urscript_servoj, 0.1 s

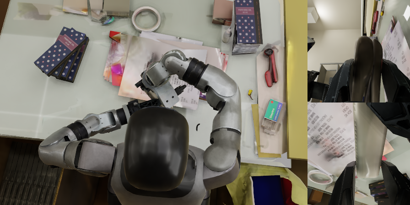R joints -87 -16 64 21 -49 -64 58, 270 54 120, 21 19 -96, -71 70 -2, 30. L joints -16 50 -50 1 64 -21 33, 221 13 95, 44 -90 -3, 2 4 -100, 32. Camera -145 -7 1166, 32 4 -95, 11 -99 0
servoj([-1.5160, -0.2859, 1.1192, 0.3683, -0.8593, -1.1148, 1.0096]) # right
rq_move(160) # right
servoj([-0.2870, 0.8807, -0.8695, 0.0232, 1.1140, -0.3579, 0.5683]) # left
rq_move(155) # left

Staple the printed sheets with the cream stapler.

servoj([-1.5146, -0.2805, 1.1262, 0.3659, -0.8561, -1.1135, 1.0173]) # right
rq_move(255) # right
servoj([-0.2865, 0.8800, -0.8683, 0.0235, 1.1151, -0.3587, 0.5722]) # left
rq_move(255) # left
